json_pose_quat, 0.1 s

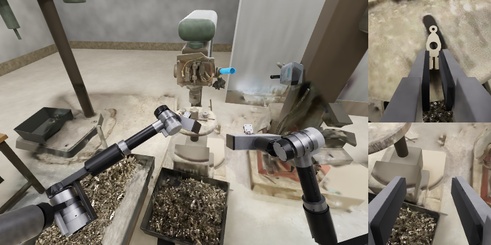R 654 -224 571, 80 1 -60, 1 -100 0, 32. L 794 -29 514, 62 -34 -71, -48 -88 0, 7. Base. Camera 140 0 1038, 80 0 -60, 0 -100 0
{"right": {"position": [0.654, -0.224, 0.571], "rotation": [0.004, -0.893, -0.004, -0.450], "gripper": 0.032}, "left": {"position": [0.794, -0.029, 0.514], "rotation": [0.095, 0.896, -0.230, 0.369], "gripper": 0.007}, "base": [0.000, 0.000, 0.000]}

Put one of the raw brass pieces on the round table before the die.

{"right": {"rotation": [0.004, -0.893, -0.003, -0.450]}, "left": {"position": [0.796, -0.033, 0.514], "rotation": [0.096, 0.894, -0.233, 0.372], "gripper": 0.003}, "base": [0.000, 0.000, 0.001]}
